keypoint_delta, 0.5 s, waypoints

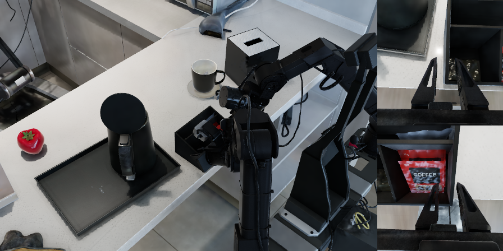R 128 915 899, -32 90 29, 70 2 72, 26. L 23 908 789, -60 58 55, 67 -1 74, 27. Camera 972, 0 71 70, 100 0 0

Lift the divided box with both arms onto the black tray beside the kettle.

R499504501500502498506500504 L493513509503503499508503507
